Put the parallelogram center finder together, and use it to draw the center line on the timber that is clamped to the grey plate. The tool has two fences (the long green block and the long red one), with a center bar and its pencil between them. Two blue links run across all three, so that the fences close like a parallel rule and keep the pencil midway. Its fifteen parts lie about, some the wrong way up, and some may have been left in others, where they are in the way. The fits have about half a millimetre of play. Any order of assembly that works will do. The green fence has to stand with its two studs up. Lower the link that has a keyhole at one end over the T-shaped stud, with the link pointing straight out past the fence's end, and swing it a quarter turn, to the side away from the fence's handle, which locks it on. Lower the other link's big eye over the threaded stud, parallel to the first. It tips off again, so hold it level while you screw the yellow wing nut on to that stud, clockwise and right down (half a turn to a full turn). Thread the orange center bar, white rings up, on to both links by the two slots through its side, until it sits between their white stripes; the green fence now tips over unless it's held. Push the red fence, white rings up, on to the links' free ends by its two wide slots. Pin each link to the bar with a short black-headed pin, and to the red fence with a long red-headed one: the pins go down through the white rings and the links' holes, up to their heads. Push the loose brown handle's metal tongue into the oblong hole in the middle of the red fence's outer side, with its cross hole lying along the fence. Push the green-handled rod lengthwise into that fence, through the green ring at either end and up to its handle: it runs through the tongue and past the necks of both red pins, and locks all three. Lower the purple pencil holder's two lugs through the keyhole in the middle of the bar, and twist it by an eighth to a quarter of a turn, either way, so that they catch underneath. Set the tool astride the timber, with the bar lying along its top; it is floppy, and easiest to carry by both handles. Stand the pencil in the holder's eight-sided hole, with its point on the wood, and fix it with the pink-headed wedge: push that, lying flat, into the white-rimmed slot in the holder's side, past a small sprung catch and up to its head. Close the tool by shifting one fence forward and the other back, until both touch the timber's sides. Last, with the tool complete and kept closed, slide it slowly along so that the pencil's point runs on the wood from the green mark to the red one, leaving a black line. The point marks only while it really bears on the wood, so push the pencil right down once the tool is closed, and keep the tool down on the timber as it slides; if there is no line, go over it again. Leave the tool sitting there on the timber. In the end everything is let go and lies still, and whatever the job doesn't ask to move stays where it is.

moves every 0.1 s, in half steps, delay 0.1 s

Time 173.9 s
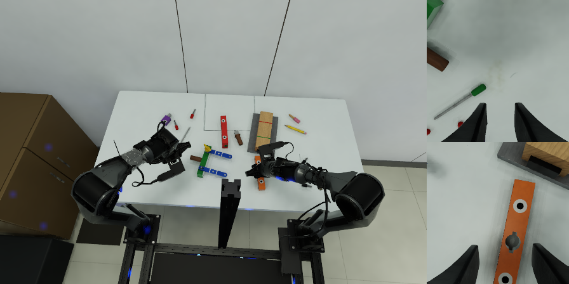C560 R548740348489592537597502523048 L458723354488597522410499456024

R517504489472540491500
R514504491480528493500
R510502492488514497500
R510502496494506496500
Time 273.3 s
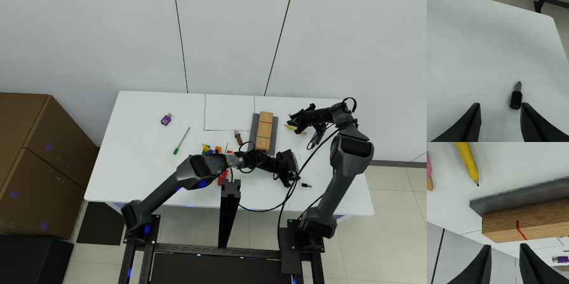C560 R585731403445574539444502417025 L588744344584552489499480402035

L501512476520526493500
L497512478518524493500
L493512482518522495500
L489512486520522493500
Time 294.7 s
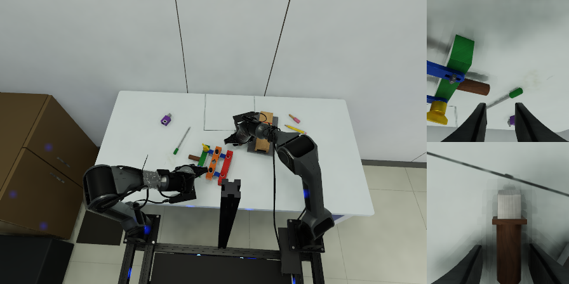C560 R530755390493597523596500528042 L473733346488582556402499480025

R504498508
R504500506
R502500504500502502491
R500500502500500500491
R500500500500500500495
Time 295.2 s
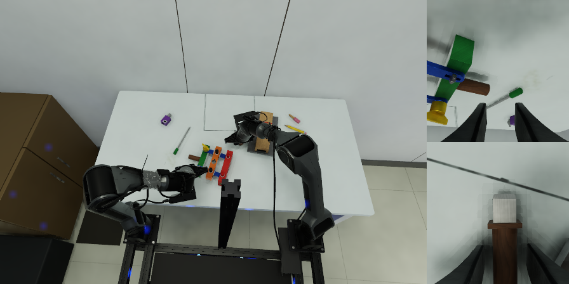C560 R531755391493597524596500527036 L473733346488582556402499480025

hold
hold
hold
R498500498500500500467
R498500498500500500467
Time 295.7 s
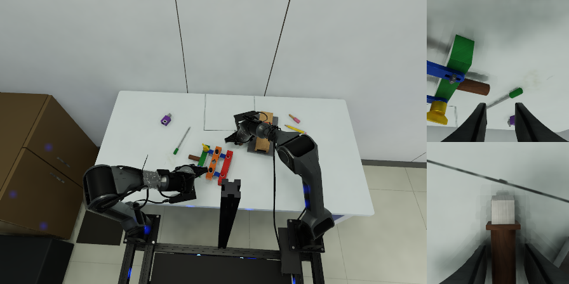C560 R531755391493597524596500527027 L473733346488582556402499480025

R500500498500500500481
R500500500500500500481
R500500500500500500481
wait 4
R498474498
R498450496
R505436484500484500490
R507426474500470500490
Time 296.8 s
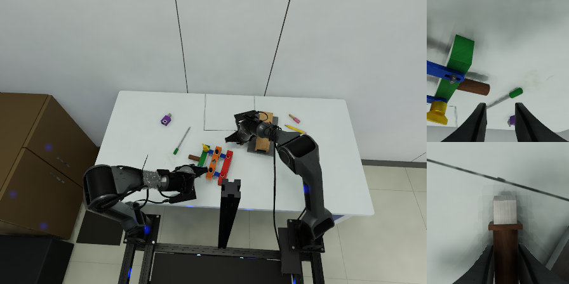C560 R531753391494597523596500528020 L473733346488582556402499480025

R512444451500458500490
R519470431498456498490
R524492419498454498490
R522500417500454500490
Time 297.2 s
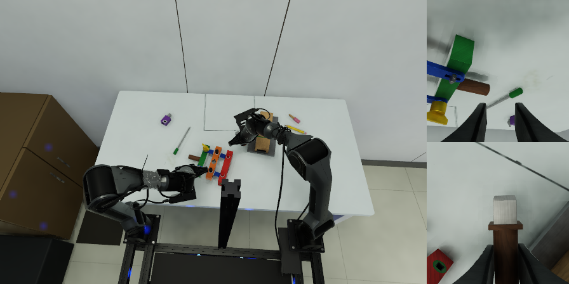C560 R533745382489597521588500548020 L473733346488582556402499480025

R518502419500454502490
R514506419502456502490
R507502446502468502490
R507506444502468502490
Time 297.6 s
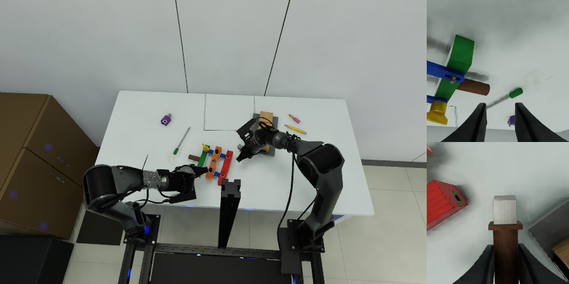C560 R536746368484597516573500568020 L473733346488582556402499480025

R507508436502464502490
R506506450502472502490
R501508448502470502490
R497508444502466502490
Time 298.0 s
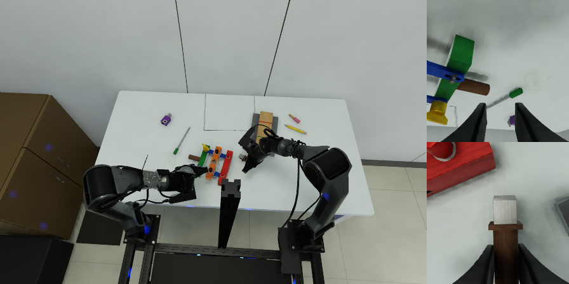C560 R539748359482597513561501579020 L473733346488582556402499480025

R496506454502470502490
R490508456502468502490
R486506461502468502490
R484506465502472502490
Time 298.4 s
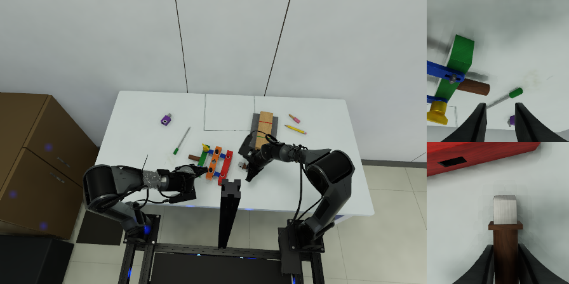C560 R538750352480597510546501589020 L473733346488582556402499480025

R479502475500476502490
R473500487500480502490
R474498493500484502490
R474498495500486502490
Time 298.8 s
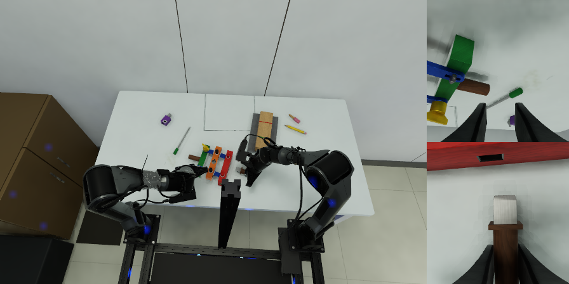C560 R536751348478597508534500594020 L473733346488582556402499480025

R482498495500490502490
R484500497498494500490
R482500499
R478498501
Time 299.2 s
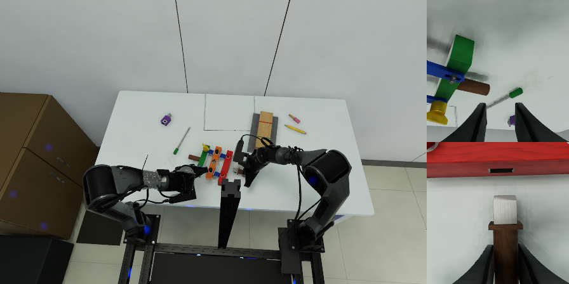C560 R533751348477597508530500595020 L473733346488582556402499480025

R482498501
R490498498
R496500496
R498500496
